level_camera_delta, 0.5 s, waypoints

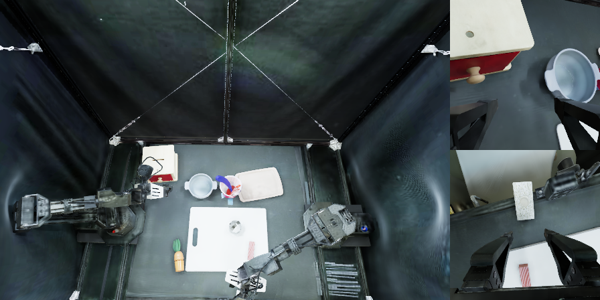R 95 1147 -43, -6 95 -29, -97 1 26, 53. L -246 1100 352, 46 75 47, 89 -41 -21, 62. Camera 1212, 2 90 44, 100 -2 0

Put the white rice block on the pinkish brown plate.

R496500480499494502499 L500500500
